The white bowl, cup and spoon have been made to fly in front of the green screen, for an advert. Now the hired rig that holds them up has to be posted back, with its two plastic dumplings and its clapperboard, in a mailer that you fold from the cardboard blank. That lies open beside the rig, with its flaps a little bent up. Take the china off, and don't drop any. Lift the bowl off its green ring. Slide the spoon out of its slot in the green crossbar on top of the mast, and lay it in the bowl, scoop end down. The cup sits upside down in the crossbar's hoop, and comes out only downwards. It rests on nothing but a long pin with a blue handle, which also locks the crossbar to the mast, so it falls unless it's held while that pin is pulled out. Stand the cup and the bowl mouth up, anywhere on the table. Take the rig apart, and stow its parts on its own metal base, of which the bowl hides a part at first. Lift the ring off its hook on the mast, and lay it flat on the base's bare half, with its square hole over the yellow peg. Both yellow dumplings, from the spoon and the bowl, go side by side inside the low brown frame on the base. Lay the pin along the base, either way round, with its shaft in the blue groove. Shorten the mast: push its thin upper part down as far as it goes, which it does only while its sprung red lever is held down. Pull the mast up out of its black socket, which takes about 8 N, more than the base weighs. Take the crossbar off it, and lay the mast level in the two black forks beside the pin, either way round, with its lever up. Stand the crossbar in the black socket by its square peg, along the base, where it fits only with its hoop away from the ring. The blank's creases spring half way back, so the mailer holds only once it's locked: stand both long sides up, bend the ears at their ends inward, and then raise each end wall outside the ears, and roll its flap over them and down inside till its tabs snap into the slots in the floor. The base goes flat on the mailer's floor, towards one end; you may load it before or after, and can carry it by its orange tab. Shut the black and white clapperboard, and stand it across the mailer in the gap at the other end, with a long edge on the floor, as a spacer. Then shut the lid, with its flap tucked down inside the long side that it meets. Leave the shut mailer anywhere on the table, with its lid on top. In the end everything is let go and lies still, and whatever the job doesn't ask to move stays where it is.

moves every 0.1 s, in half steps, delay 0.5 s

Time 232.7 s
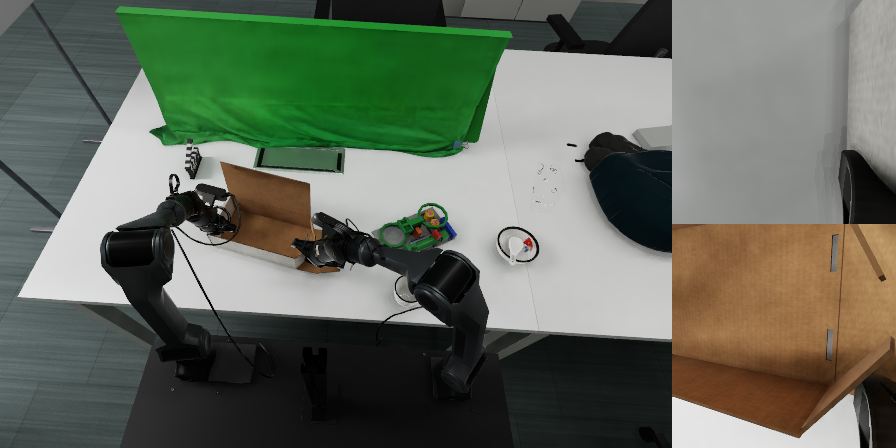C558 R491721357463588529587544478000 L427729382509595529596500472008

R498498524
R498498522
R499498518
R501500512
R503500508
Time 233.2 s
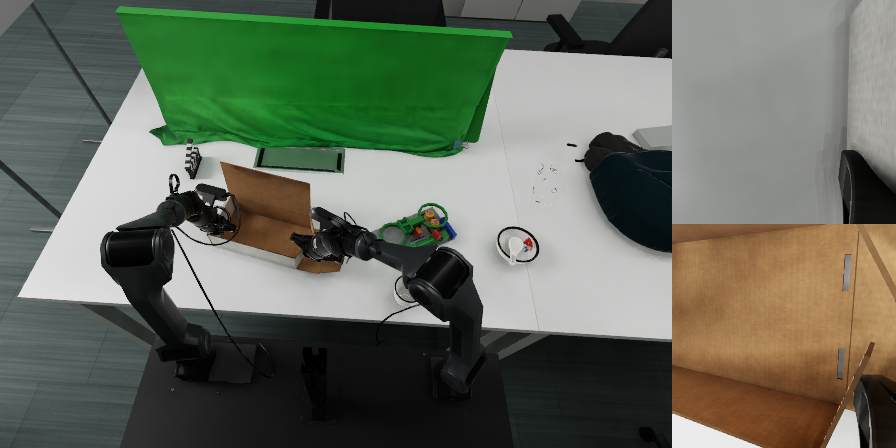C558 R490721360463588529587544478000 L427729382509595529596500472008

R503500508
R503498508
R503500508
R502500506
R500500504
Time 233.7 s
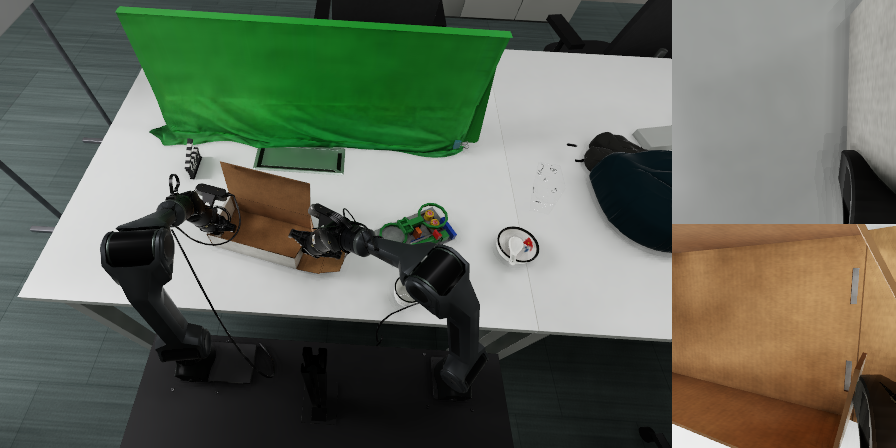C558 R489721362463588529587544478000 L427729382509595529596500472008

hold
hold
hold
hold
R522466494
R543434489500504500500
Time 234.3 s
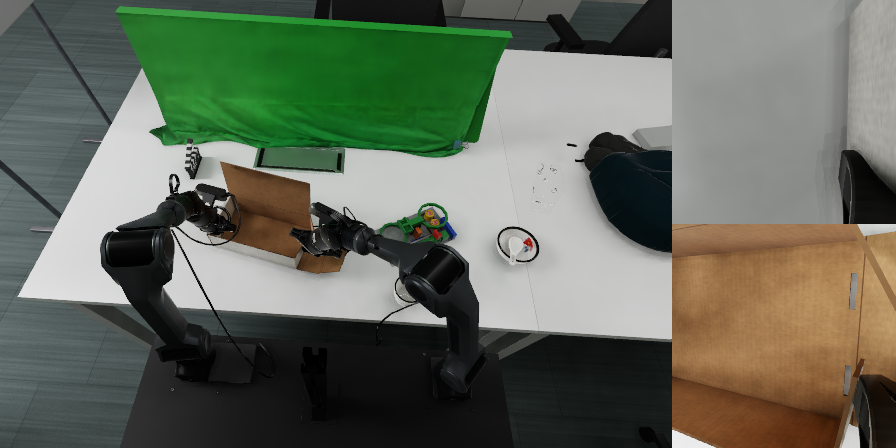C558 R490721363464589529587543477000 L427729382509595529596500472008

R567436479
R582456470
R572484471
R572500471
R574504471
R574504473
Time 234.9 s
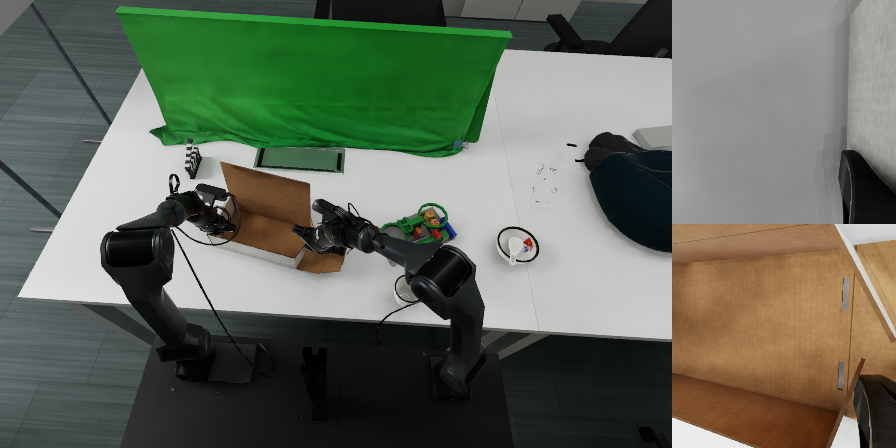C558 R494713363463588530587544476000 L427729382509595529596500472008

R572514475
R571526477
R551550484
R533568490
R518580495
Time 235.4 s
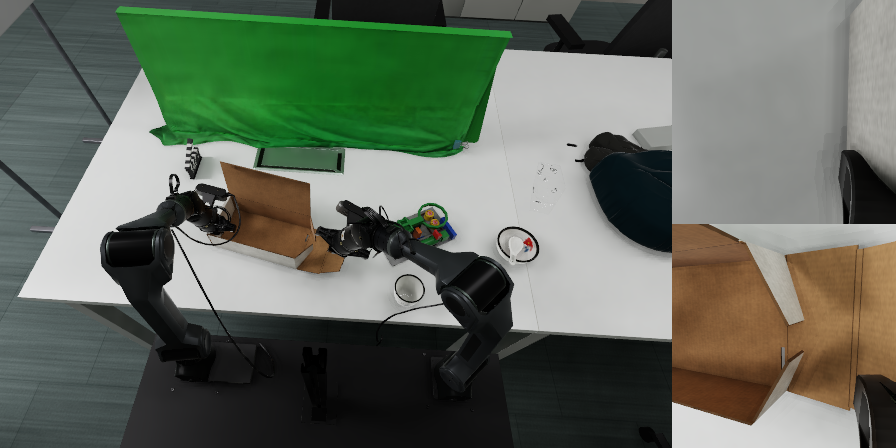C558 R510713357465589528587542475000 L427729382509595529596500472008

R516590497
R514564497
R512534497
R508514497
R486510503
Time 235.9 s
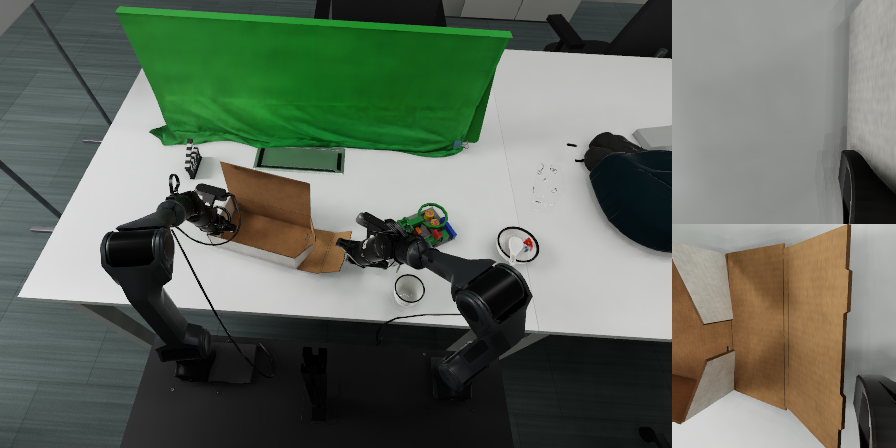C558 R519722354463588529587544476000 L427729382509595529596500472008

R466512508
R449508514
R439504516
R437500516
R435500515
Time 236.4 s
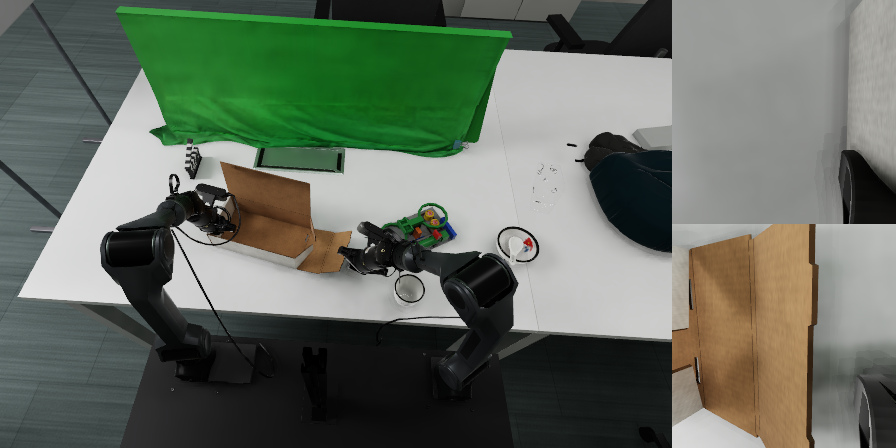C558 R520730355463588529586545476000 L427729382509595529596500472008

R437492512
R441486510
R446476506
R448466506
R440456508 L508500497
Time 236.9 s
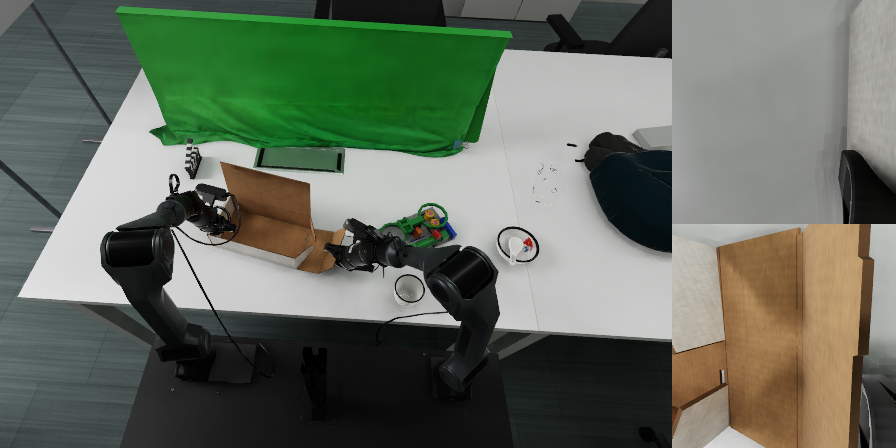C558 R509730359463588530586544476000 L427729382509595529596500472008

R433450511 L512500497
R442462508502498502500 L512500497
R462480503500500496500 L510500497
R472488500500500494500 L508500497
R476490498500500494500
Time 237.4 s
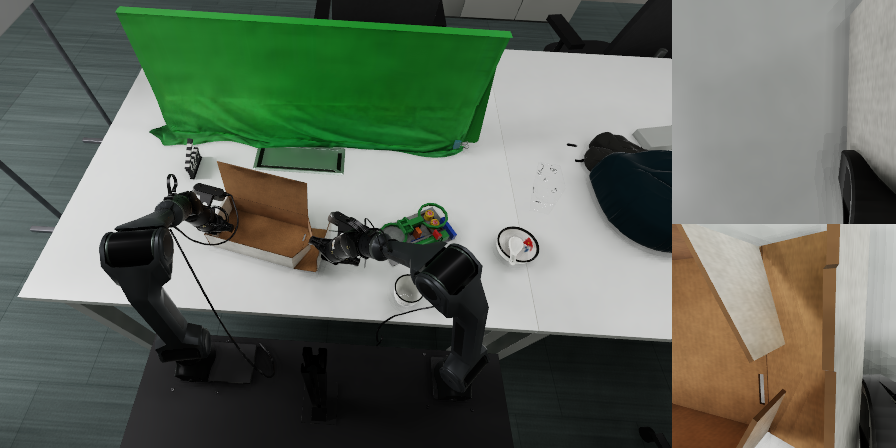C558 R500726362466590528587541475000 L425729383507595530596501472008

R478492498498500494500
R478492498498500494500
R480492497
R484494495
R488496495
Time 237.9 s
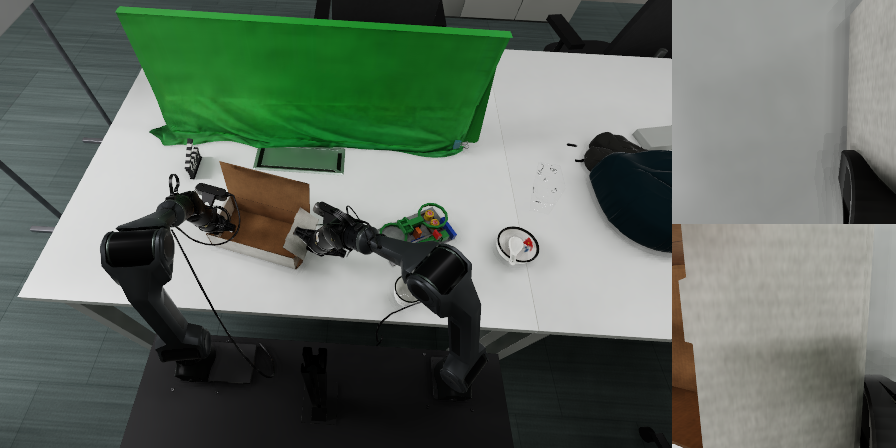C558 R492721364467590528588540475000 L426729383508595529596501471008

R490496495
R490496495
R490496495
R490496495
R490496495
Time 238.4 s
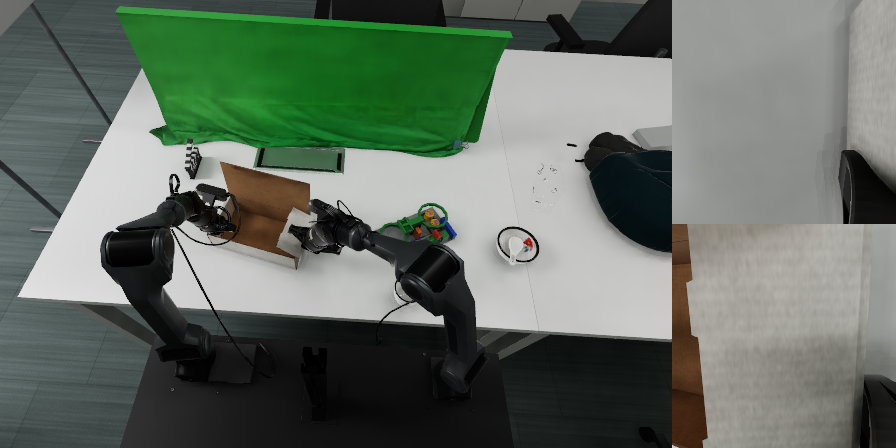C558 R490720364470591527589537474000 L427729382509595529596500471008

R492498497
R494498498
hold
hold
R508490497
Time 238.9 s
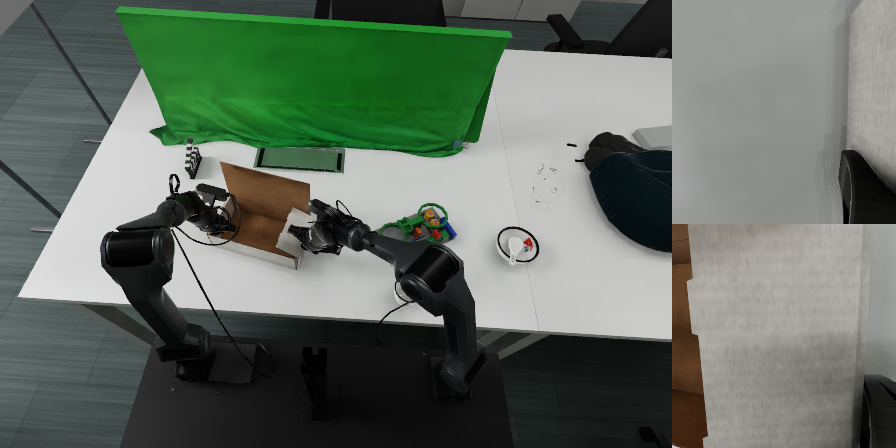C558 R490720364470591527589537474000 L426729382509595529596500471008

R518482493502500506500
R525472490505500510500
R531466490505500514500
R524476494503500510520
R518486501502502506520
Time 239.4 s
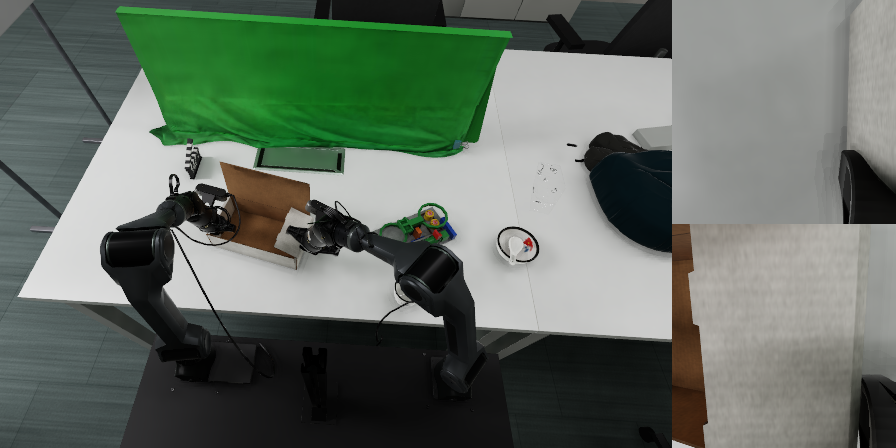C558 R489720363470591527589537474000 L426729382508595529596500471008

R514494503502502502514
R510492505
R510492505
R508492505
R508494505
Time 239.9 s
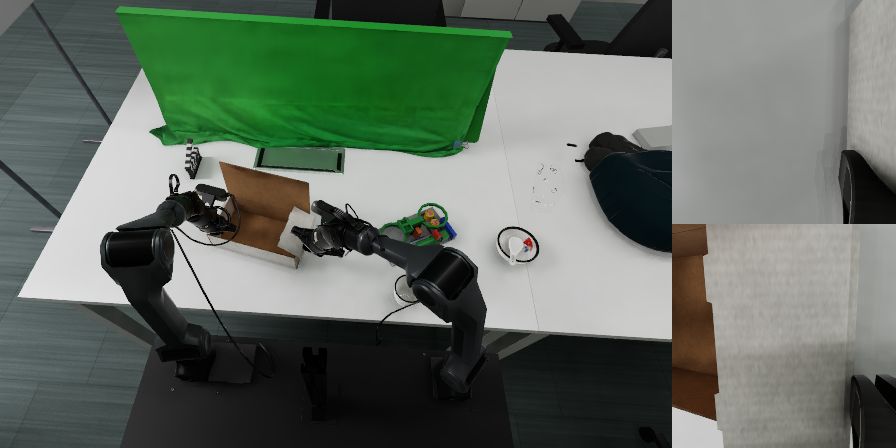C558 R492716361465589528587542475019 L426729382509595529596500472008

R506496506500500500522
R506502502500500498522
R506506498498500498511
R504506496
R504506496
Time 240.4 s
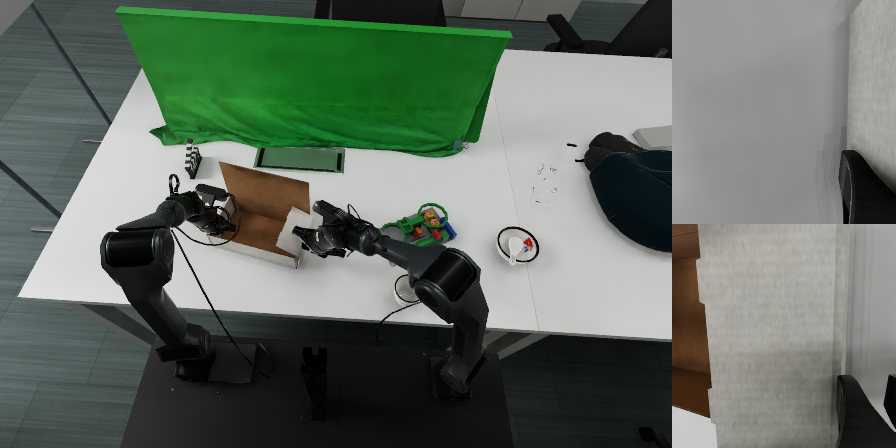C558 R492715361464588530586544475020 L426729382509595529596500472008

R504506498
R492506501
R480506503
R470506506
R463508509
R461514509
R460518507
R466524504495498490500
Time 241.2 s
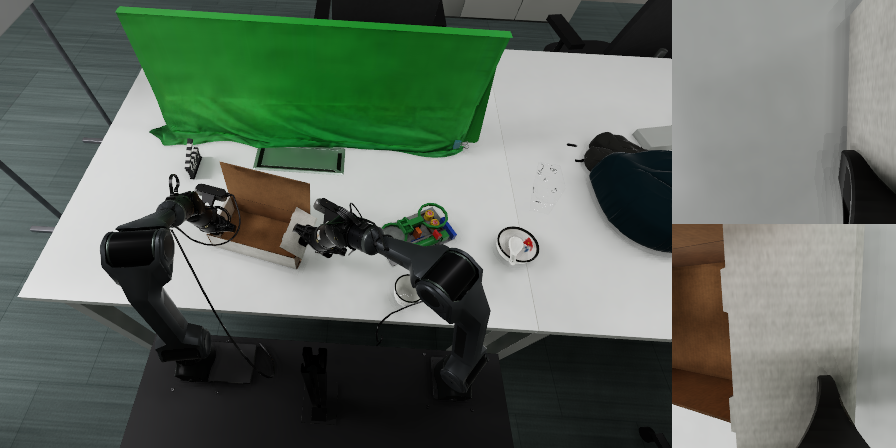C558 R492714362463588530586544476042 L426729382509595529596500472008

R474530502495500484500
R486538499490500471500
R494544494487500463500
R500544494487500461495
R505542492490500465495
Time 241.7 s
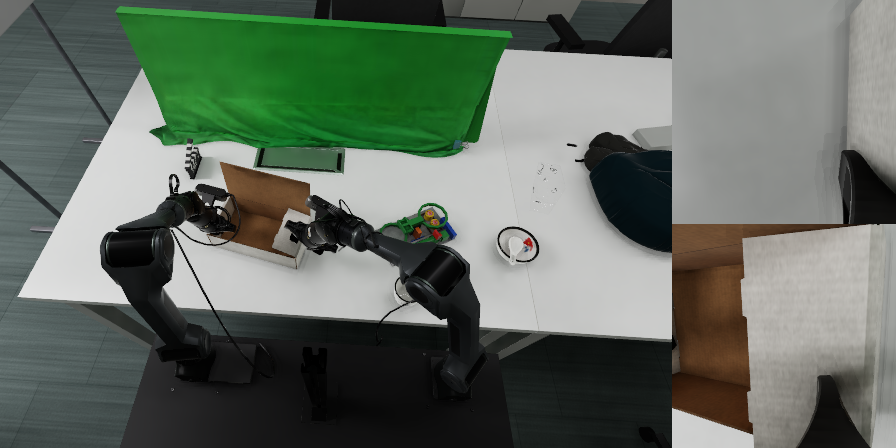C558 R485715365463588530586545475042 L426729382509595529596500472008

R507540491490502471500
R507530491493502480500
R505528492495502484495
R505526492495502486495
R507530491495502486500
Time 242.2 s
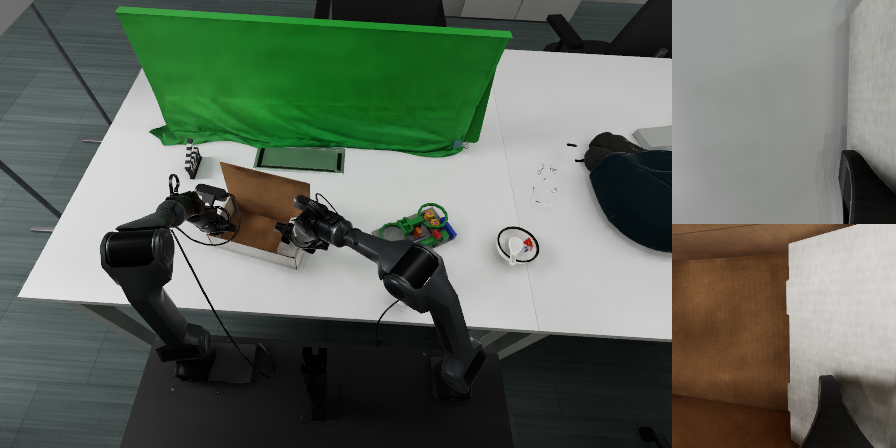C558 R483720366480595525593526474038 L426729382509595529596500472008

R507532491495500486500
R508526493495500488491
R506518494497500490491
R504514494497502492500
R502512494498502494500
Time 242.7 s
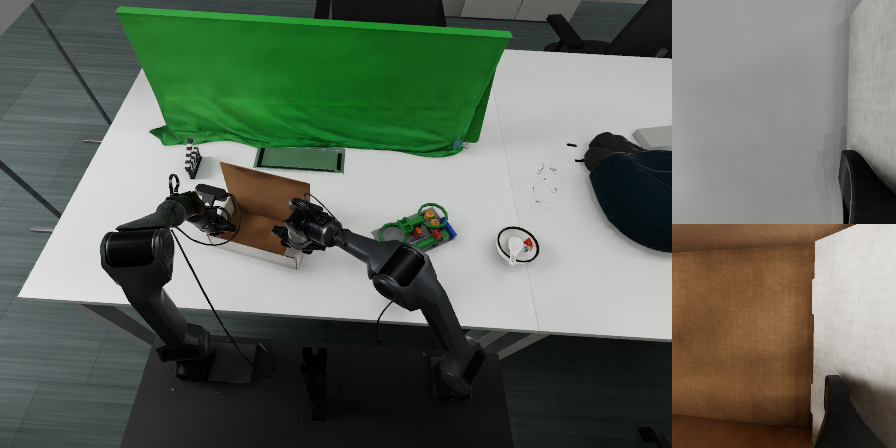C558 R484724366488597523595518474033 L426729382509595529596500472008

R502512494
R502512494
R502512494
R502508496
R502502498
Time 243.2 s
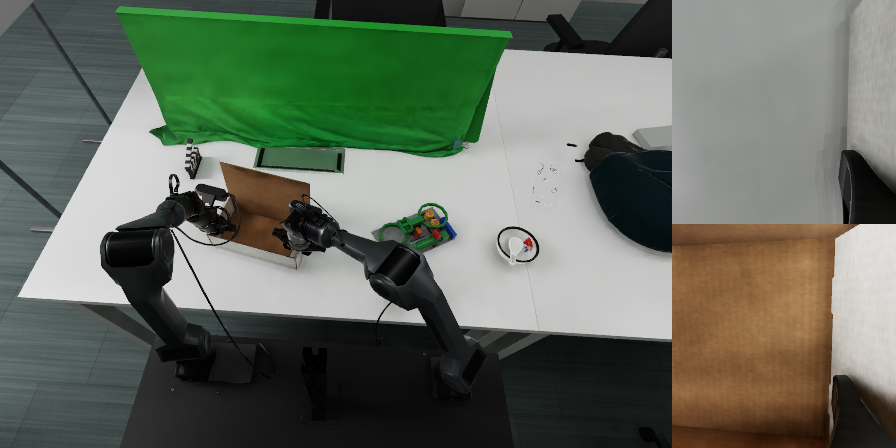C558 R484726365491597522595515474025 L426729382509595529596500472008

hold
hold
hold
R504500500500500494492
R506500498497500488492
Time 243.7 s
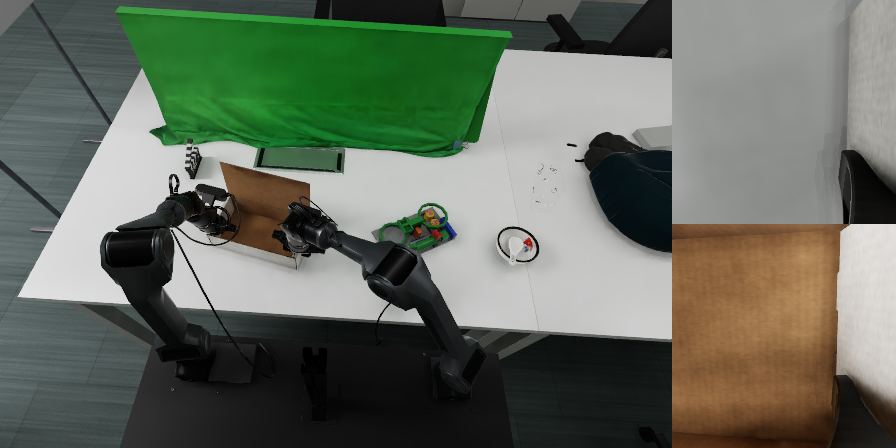C558 R484727365493598521595513473025 L426729382509595529596500472008

R508502497495500484500
R506502498495500484500
R506502498497500488483
R506502498497500492483
R498502500500500498493
R496502502500500502493
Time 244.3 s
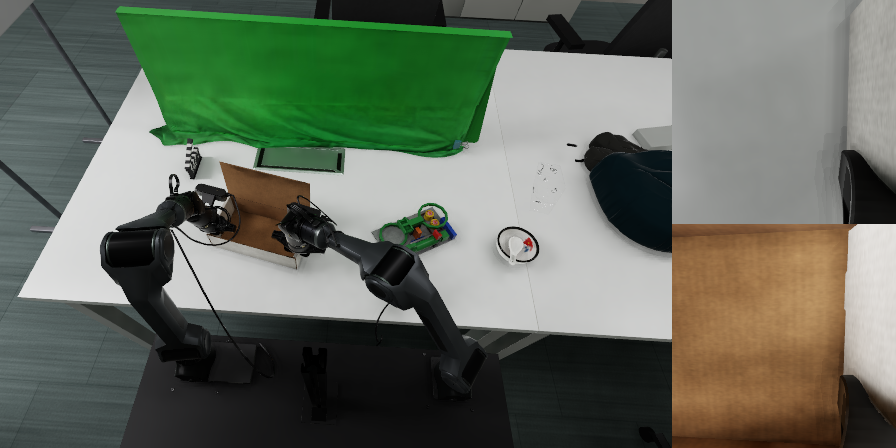C558 R485727364498598520596508473018 L426729382509595529596500472008

R496502502500500502493
R496502502
R496502500
hold
hold
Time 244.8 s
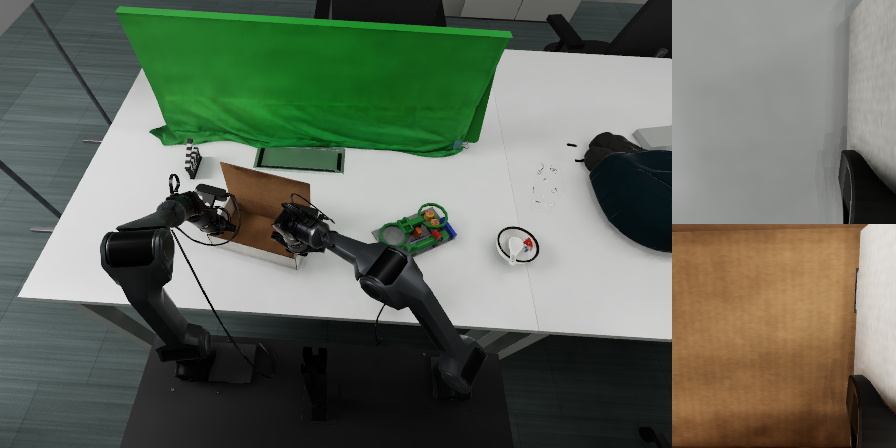C558 R486727364504598518596501473008 L427729382509595529596500472008

R498500500500500502519
R500500500500498502519
R502500500500498504514
R502500500
R500464502505498516500
R498426504510498527500
R497424508510498525500
R507416508512500527500
R518414503510500527500
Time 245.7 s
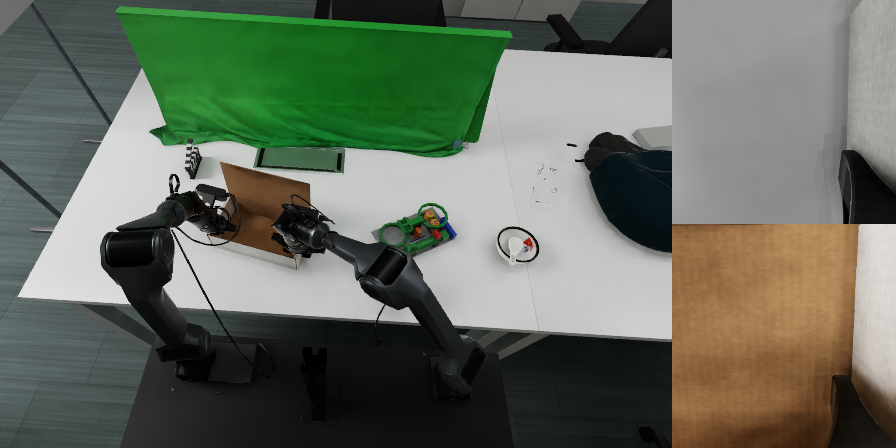C558 R486729363504599517596501473026 L427729382509595529596500472008

R518432501508500524500
R520426503510498525500
R528420500510498525500
R524434500509498519500
R539444517511492513500
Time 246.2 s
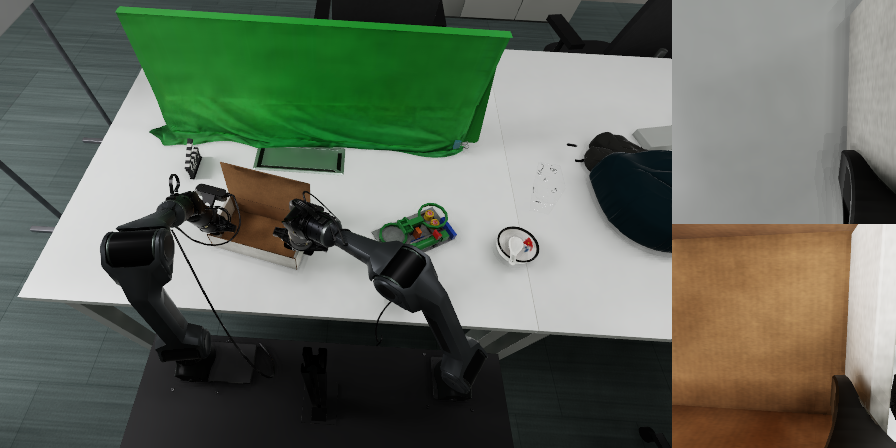C558 R487718362489597521595516473026 L427729382509595529596500472008

R558458530510484505500
R565464536510484501500
R571468539512482499500
R575472537512478497500
R581474538512476495500
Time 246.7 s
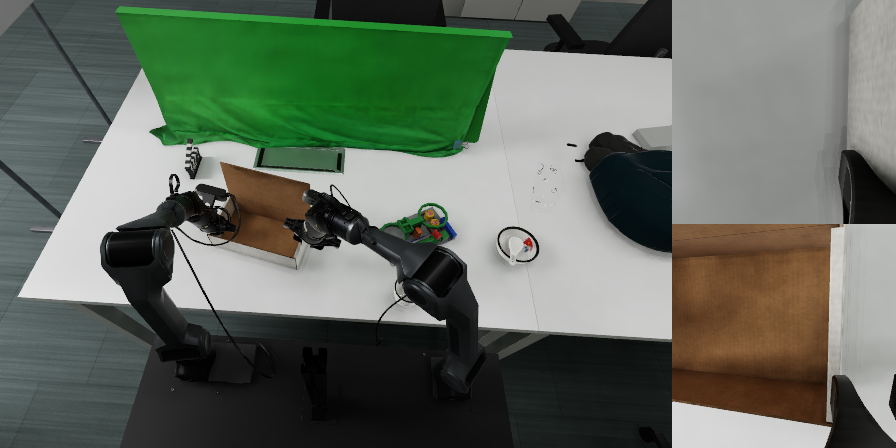C558 R492707362476594524592530475026 L427729382509595529596500472008

R556478528510482497500
R560480526510482497500
R568484523512480497500
R582484528514478495500
R588486528516476495500 L514498501500496500493
